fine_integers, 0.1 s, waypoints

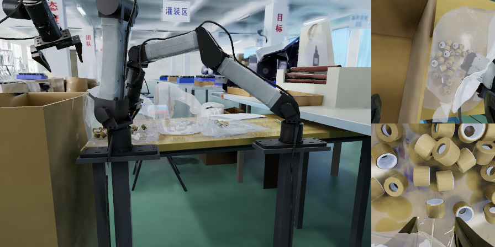R 245 250 50, 12 25 -96, 95 -31 4, 35. L 201 430 256, 56 -17 -81, 16 -94 30, 97. Camera -692 178 220, 97 -15 -19, -15 -99 0
24511,25013,5015,-24169,-17618,-3712,3473,20081,43025,25641,27526,3613,8118,9706

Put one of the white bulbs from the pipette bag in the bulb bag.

23279,19084,12158,-27062,-12762,-2351,4206,20145,42984,25671,27527,3600,8202,9818
